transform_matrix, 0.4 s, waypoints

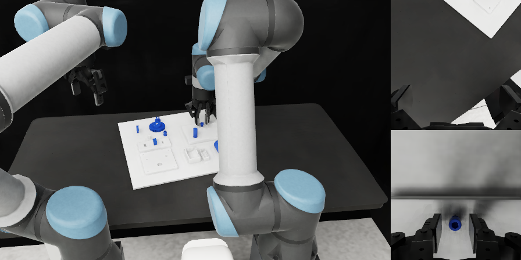R 580 -107 48, 0 0 -100, 17 -99 0, 28. L 329 248 318, 0 0 -100, -69 -73 0, 85. Camera -576 66 824, 81 -10 -58, -13 -99 0
right matrix: 0.986 0.169 0.003 0.580 0.168 -0.986 0.002 -0.107 0.004 -0.002 -1.000 0.048; gripper: 0.028
left matrix: 0.727 -0.687 0.004 0.329 -0.687 -0.727 0.001 0.248 0.003 -0.003 -1.000 0.318; gripper: 0.085

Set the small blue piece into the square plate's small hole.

right matrix: 0.986 0.168 -0.001 0.580 0.168 -0.986 0.000 -0.107 -0.001 0.000 -1.000 0.042; gripper: 0.016
left matrix: 0.727 -0.687 0.004 0.329 -0.687 -0.727 0.001 0.248 0.003 -0.004 -1.000 0.318
